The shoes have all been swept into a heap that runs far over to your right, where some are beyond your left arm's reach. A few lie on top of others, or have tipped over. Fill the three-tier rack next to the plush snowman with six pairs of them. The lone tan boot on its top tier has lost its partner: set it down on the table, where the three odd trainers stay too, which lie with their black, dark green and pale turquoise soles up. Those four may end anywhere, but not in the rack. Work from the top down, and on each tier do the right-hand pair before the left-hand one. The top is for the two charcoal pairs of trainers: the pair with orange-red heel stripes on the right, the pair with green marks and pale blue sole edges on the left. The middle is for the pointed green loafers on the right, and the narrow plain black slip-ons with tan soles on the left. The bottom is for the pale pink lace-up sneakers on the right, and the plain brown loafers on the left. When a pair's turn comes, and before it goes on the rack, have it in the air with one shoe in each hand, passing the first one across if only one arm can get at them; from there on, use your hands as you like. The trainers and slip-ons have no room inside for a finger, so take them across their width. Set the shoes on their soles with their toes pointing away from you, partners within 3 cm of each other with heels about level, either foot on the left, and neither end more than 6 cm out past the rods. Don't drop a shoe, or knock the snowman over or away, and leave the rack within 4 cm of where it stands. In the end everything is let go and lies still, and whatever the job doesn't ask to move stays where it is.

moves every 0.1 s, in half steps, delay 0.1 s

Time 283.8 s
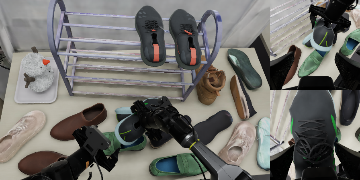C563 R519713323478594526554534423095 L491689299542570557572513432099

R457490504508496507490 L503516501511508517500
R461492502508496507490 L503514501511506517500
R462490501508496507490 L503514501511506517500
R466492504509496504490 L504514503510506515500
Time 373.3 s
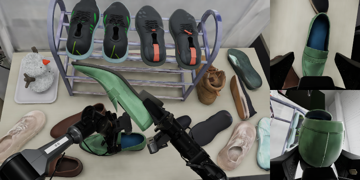C563 R520652322429472564495411455067 L502728312527596503513499401099

L517514494508524498500
L514512497505516497500
L510508502504508498500
L506506504
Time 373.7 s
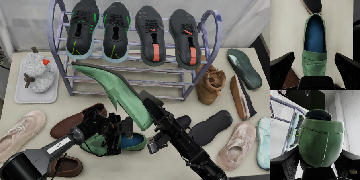C563 R520652322429472564495411455067 L504729311528596502503501400099

L504504504
L504504504
L504504504
L504504503
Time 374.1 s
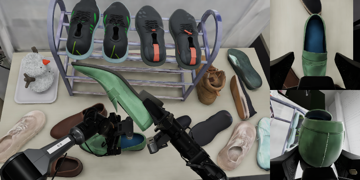C563 R520652322429472564495411455067 L504729311528596502503502400099

L504502503
hold
hold
hold
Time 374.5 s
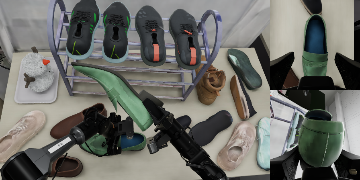C563 R520652322429472564495411455067 L504730311529596503503502400099

hold
L504514500
L507528501
L509542500499502498500
L509548500
L507550501
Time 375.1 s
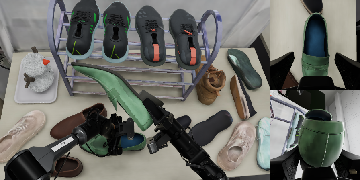C563 R520652322429472564495411455067 L506735311529596502502502400099

L507548501
L507548501
L507548501
L506542499
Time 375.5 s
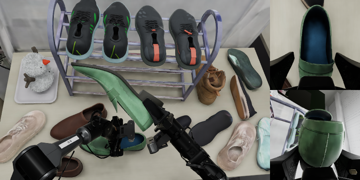C563 R520652322429472564495411455067 L507743312530596502502501400099

L504538500
L502524499
L500512500
L499504498498500501460
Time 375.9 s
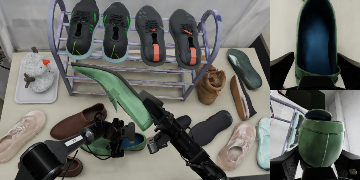C563 R520652322429472564495411455067 L508748312530595502502502400099

L499502498499500503460
L499500498501500502460
L498500501500500500460
L498500501500500500460
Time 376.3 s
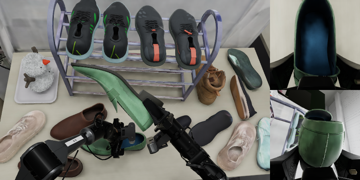C563 R520652322429472564495411455067 L508748311530596502502501400084

L498500501501500502460
L498484501
L500468500
L499446498
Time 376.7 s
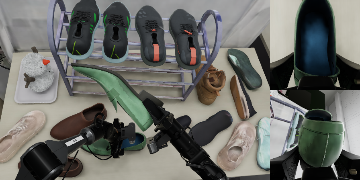C563 R520652322429472564495411455067 L508748311529596502502501400084

L501426502
L503430505
L509424509505500493490
L510426511504500491490
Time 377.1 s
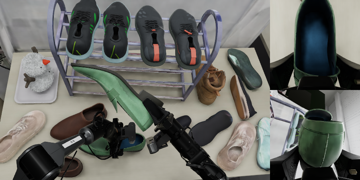C563 R520652322429472564495411455067 L506743310525597499501499400084

L510426511505500493490
L512434510505500493490
L509440509505498493490
L507444510505498493490
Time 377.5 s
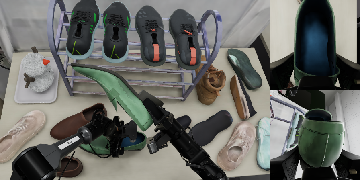C563 R520652322429472564495411455067 L507737310526597499500498400084

L507444510505498493490
L507444510505498493490
L507446510505498493490
L507446510505498493490
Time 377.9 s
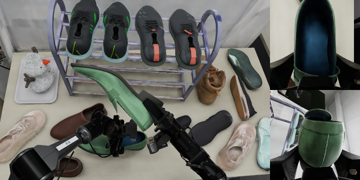C563 R520652322429472564495411455067 L507734310526597498501498400084

L507450510505498493490
L507456510505498493490
L507460510507498492490
L507462510507500492490
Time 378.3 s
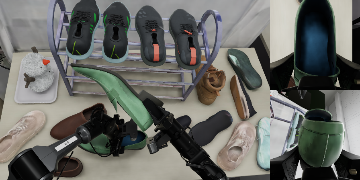C563 R520652322429472564495411455067 L507732310526597498501498400084

L507462510507500492490
L507470510505500493490
L504482507
L502492504
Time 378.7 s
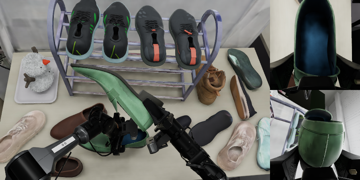C563 R520652322429472564495411455067 L508728311529596501501501400084

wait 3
R506516504499504494490
R511532508498508487490
R518556513496514479490
R524576517495518473490
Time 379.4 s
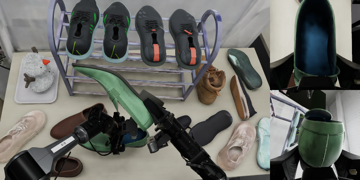C563 R521654323429474566490412454067 L508728311529596501501501400084

R532586524492520471490
R538586530490522471490
R540580534488522477490
R539576532489522479490
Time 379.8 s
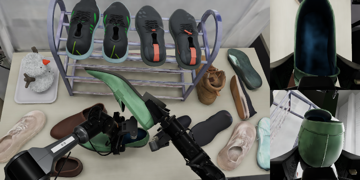C563 R527666328434487574471413459067 L508728311529596501501501400084

R540576540486522485490
R541580546481524489490
R540574556478524500490
R535566561478524509490
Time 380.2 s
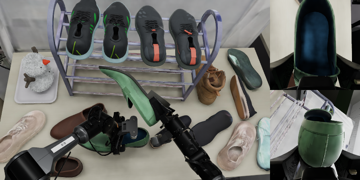C563 R533678335444497583461413471067 L508728311529596501501501400084

R531546561482522518490
R528530555487522522490
R527516554493522526490
R527504554496522527490
